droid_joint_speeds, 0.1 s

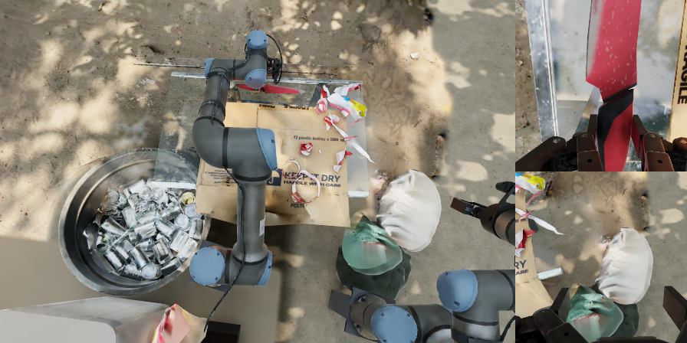R joints -73 -54 -112 -78 81 14, 373 -369 412, 45 -2 -89, 0 -100 2, 87. L joints -75 -138 -65 -67 90 91, 786 377 32, 0 0 -100, -97 -22 0, 34. Camera 53 148 1246, 28 9 -96, 29 -96 0

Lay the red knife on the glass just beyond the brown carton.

[0.00, 0.00, 0.00, 0.00, 0.00, 0.00, 0.01, 0.00, -0.05, -0.01, 0.07, 0.01, -0.01, 1.00]
